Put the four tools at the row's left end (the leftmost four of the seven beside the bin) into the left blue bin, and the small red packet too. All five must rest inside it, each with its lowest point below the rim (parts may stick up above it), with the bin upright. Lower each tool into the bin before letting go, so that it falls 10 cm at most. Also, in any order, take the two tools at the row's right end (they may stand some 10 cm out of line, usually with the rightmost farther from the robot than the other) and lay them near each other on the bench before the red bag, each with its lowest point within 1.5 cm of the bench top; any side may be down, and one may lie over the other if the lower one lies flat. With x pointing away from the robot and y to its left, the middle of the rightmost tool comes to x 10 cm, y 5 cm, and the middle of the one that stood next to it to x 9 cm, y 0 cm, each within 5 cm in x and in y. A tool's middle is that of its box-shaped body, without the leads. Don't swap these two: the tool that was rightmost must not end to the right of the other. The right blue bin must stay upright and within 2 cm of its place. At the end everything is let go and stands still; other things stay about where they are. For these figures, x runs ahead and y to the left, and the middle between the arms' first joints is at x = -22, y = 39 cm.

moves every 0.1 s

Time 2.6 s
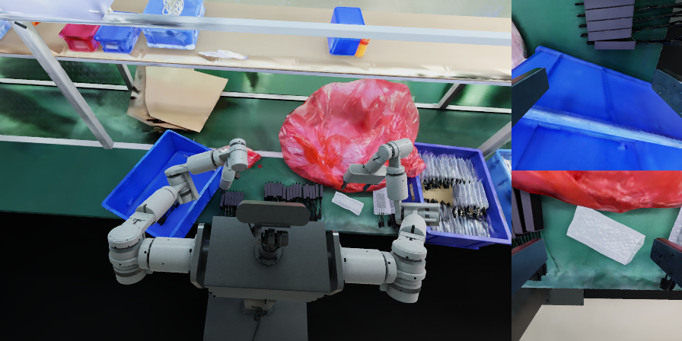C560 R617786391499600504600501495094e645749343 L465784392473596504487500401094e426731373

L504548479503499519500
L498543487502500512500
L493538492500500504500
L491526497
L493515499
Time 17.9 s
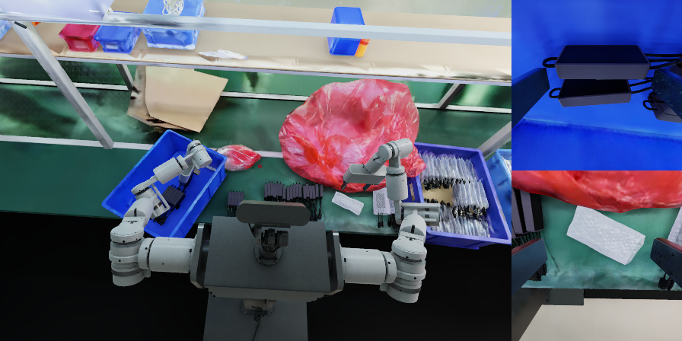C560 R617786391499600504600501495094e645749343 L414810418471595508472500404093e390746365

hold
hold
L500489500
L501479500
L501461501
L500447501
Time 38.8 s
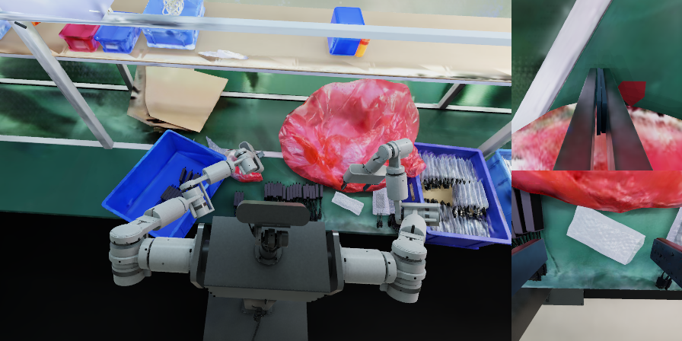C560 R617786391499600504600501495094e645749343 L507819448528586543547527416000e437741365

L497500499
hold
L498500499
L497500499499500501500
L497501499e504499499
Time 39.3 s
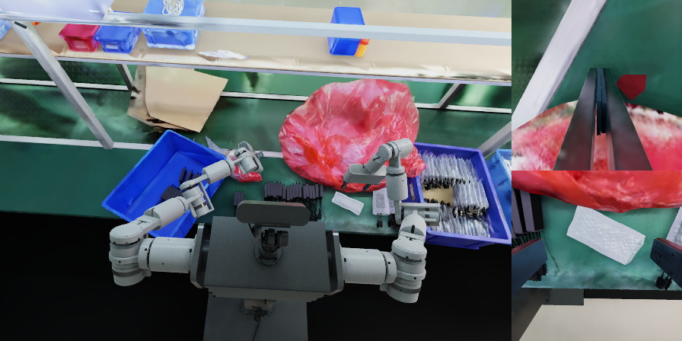C560 R617786391499600504600501495094e645749343 L506819448527587542547527416000e437741366

L498500499
L498500499499499501500
L498500499
L497500499
L498501500499500500500
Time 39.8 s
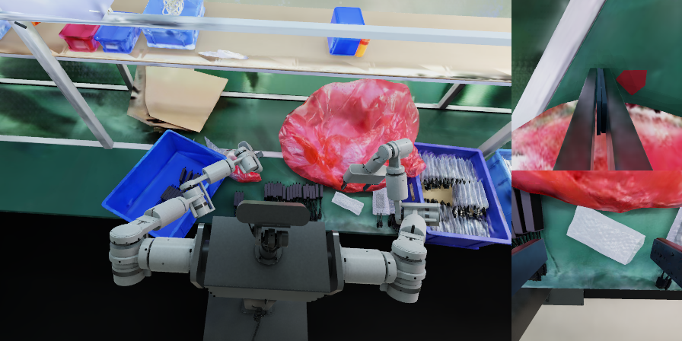C560 R617786391499600504600501495094e645749343 L505819447526587541547526416000e438741365

L498501499
L497500499499500501500
L497500499
L498500499
L497501499499500501500
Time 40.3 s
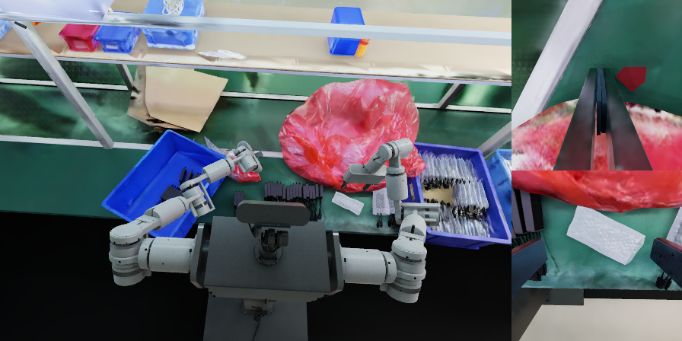C560 R617786391499600504600501495094e645749343 L505818447525588540546526415000e437740366

L497500499
L497500499
L498501499
L498501499499500501500
L497500499
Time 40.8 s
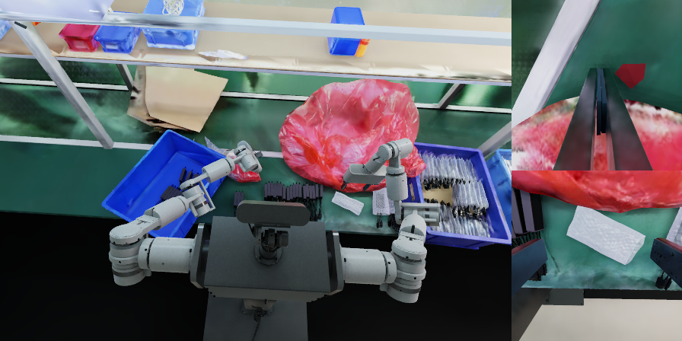C560 R617786391499600504600501495094e645749343 L504818446524589539546525415000e438740366

L500500500
L500500500
hold
hold
hold
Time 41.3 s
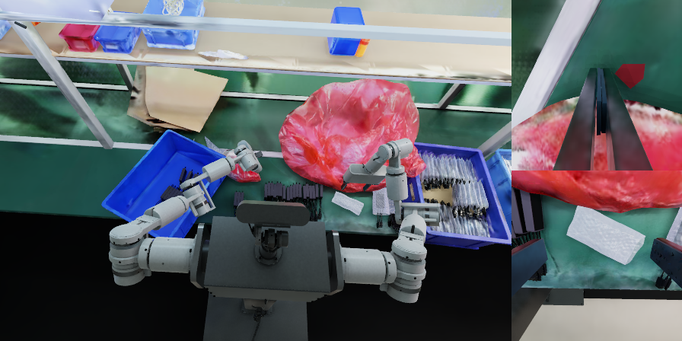C560 R617786391499600504600501495094e645749343 L504818446524589539546525415000e438739366

L497493499497500500500
L496485498495500500500
L495481498496500502500
L494480497496500504500
L493479497496500504500
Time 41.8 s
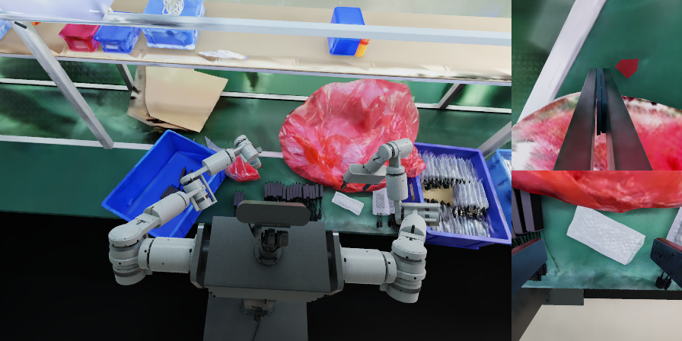C560 R617786391499600504600501495094e645749343 L502809445521592532545520413000e439732369

L492478496496500504500
L491480495497499504500
L491480495497500503500
L489481494496500503500
L488482493496500503500
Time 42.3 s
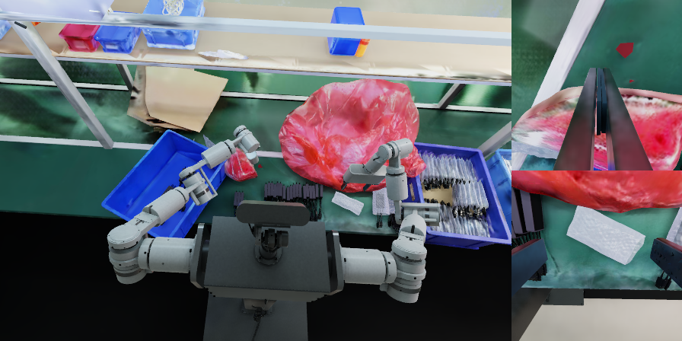C560 R617786391499600504600501495094e645749343 L497798442515595526544517412000e439725372

L488482493495500502500
L487483492495500502500e494484507
L487484491495500503500
L486484491495500503500
L486485490495500503500
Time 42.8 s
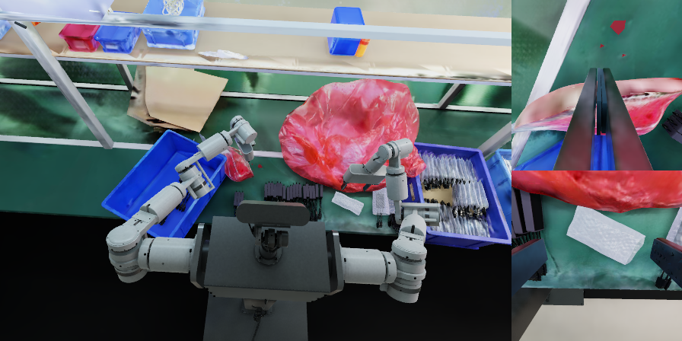C560 R617786391499600504600501495094e645749343 L490790437510598516543511411000e437718374

L485486489495500504500
L485488488495500504500
L484490488495500503500
L483492487494500503500
L483494487493500503500
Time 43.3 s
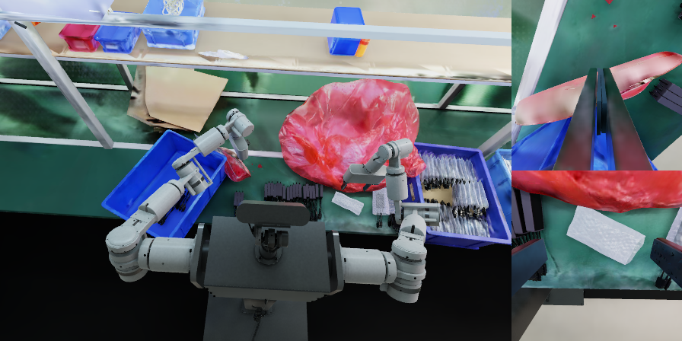C560 R617786391499600504600501495094e645749343 L481784431504600506543503410000e435714376

L487496489495500502500
L490497492497500502500
L493495495
L496491496499500501500
L498490498e501490501
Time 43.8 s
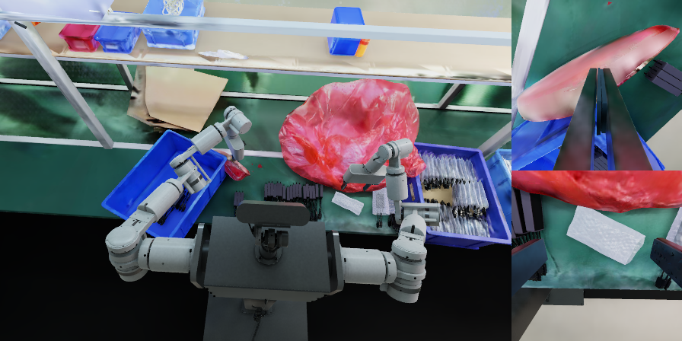C560 R617786391499600504600501495094e645749343 L477781427500600500543500410000e433713376

L500489500
L500493501
L500498500
hold
hold
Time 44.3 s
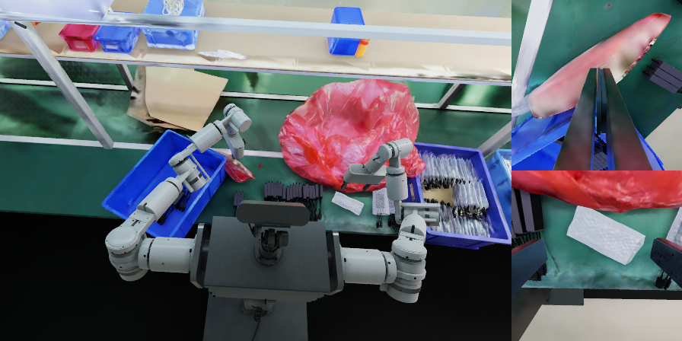C560 R617786391499600504600501495094e645749343 L476779427500600501543501410000e433711377

L501499500500506500540
L502499500500512500540
L502499499500521500540
L503498498500529500540
L503498498500531500540
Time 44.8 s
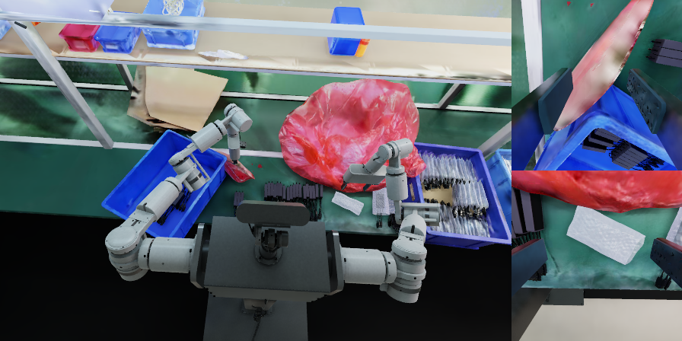C560 R617786391499600504600501495094e645749343 L477779426500600500505500400056e433710377

L503498499500532500535
L503498499500531500522
L503498498500531500509
L502498498499529500500
L502498499500526500500
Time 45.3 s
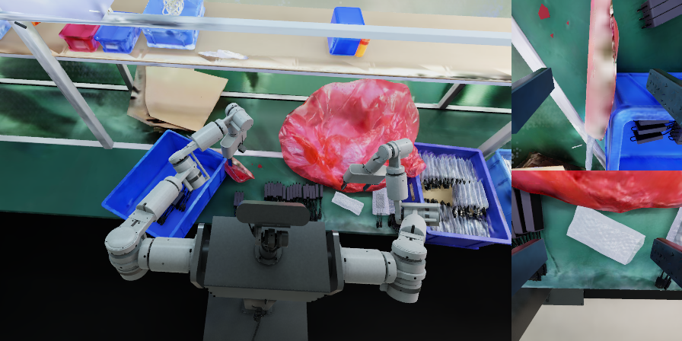C560 R617786391499600504600501495094e645749343 L478778426500600499448499415084e434708377

L502498499500518500500e504504498
L501499499500511500500e505504498
L501500500500505500500
hold
hold
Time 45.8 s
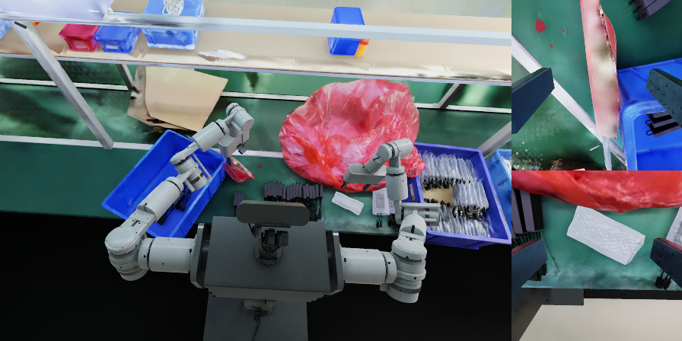C560 R617786391499600504600501495094e645749343 L478777426500600499436499423084e435708376

hold
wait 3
L499504500500496500500
L499508500501492500500
L499517499501494500500
L499524500500497500500
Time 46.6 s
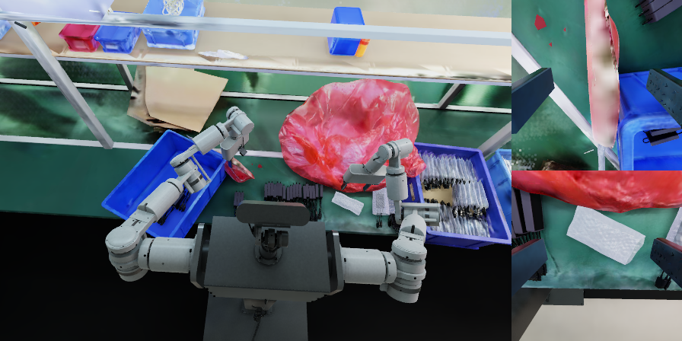C560 R617786391499600504600501495094e645749343 L479782425501600500442500419084e434712376

L499526500
L500525500
L500520499
L500514500
L500506500
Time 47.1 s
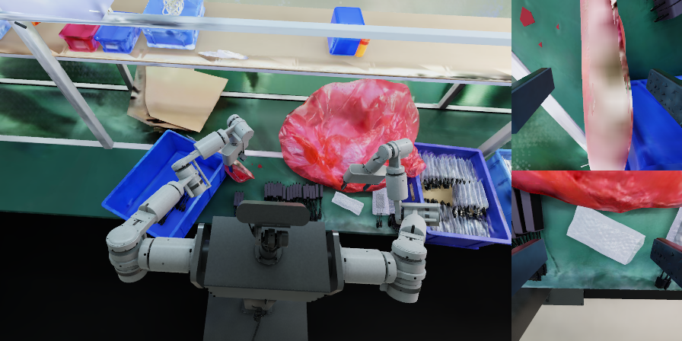C560 R617786391499600504600501495094e645749343 L479793425501600500443500418084e434718375

hold
hold
hold
L500500500500499500460
L500500500500499500460
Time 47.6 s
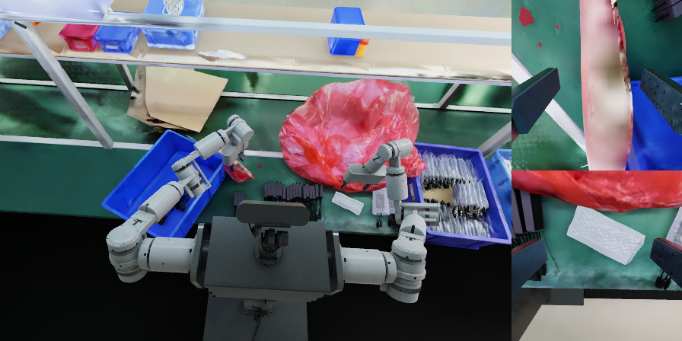C560 R617786391499600504600501495094e645749343 L479793425501600500443500418067e434718375

L499501500500500500460
L500500500500500500460
L500500500500500500462
L500500500500500500476
L500500500500500500484
